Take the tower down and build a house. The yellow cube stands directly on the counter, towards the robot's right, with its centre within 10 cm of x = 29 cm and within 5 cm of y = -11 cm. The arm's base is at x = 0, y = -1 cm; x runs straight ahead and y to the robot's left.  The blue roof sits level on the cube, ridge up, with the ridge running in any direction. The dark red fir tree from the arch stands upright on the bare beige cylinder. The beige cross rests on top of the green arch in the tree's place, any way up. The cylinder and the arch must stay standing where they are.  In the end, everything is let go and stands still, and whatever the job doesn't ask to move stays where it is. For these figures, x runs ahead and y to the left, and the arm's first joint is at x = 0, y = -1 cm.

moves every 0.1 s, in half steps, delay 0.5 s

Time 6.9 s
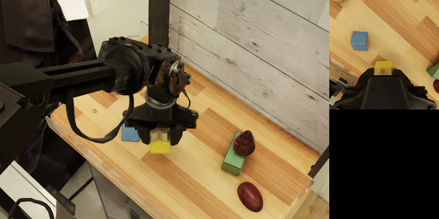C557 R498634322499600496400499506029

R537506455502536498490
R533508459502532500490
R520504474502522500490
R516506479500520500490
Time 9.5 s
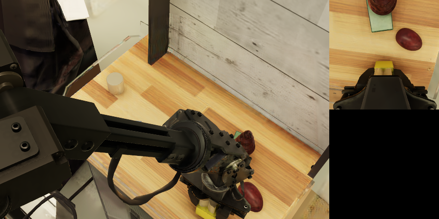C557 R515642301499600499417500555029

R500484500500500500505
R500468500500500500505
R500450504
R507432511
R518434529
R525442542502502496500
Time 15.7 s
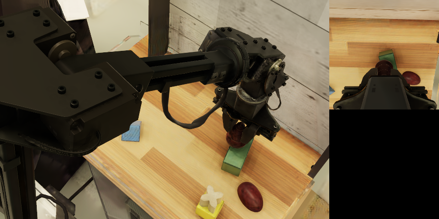C557 R525631326498600500424499565020

R446490528498488500490
R442492533500484500490
R456492524498486500490
R454492526498486500490
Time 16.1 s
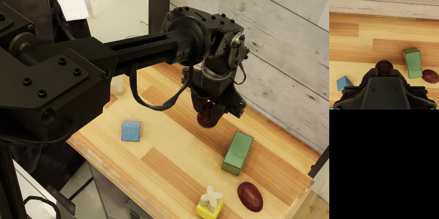C557 R513629334499600500421499561020

R446492530500482500490
R441496535500478500490
R443496535498478498490
R448496532498482500490
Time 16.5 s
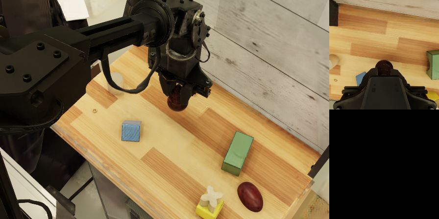C557 R502629341498600500415499553020

R450498530498482500490
R456502528500484500490
R460504523498488500490
R477502514498494500490
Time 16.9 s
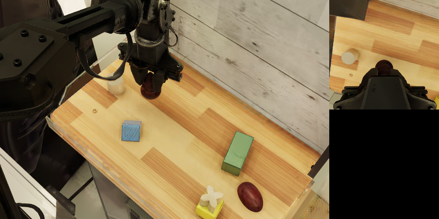C557 R492628346498600500409499542020

R483502511500496498490
R483504511500498498490
R483504513500496500490
R491508507
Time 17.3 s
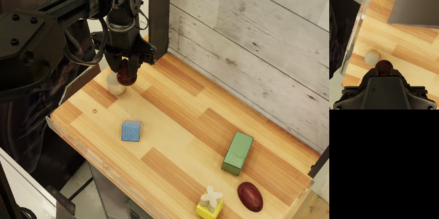C557 R482629352498600500405499531020

R498510504
R500512504
R500508502
R500508502
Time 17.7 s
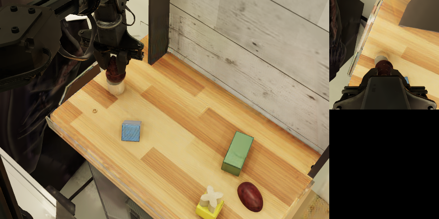C557 R478630355498600499404499528020

R500510502
R500508502
hold
hold
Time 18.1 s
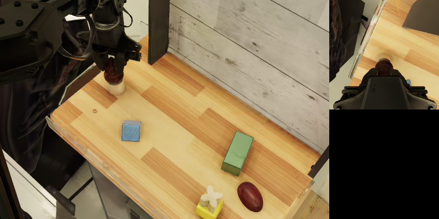C557 R477632355498600498404499527020

hold
R500500500500500500514
R500500500500500500509
R500500500500500500506
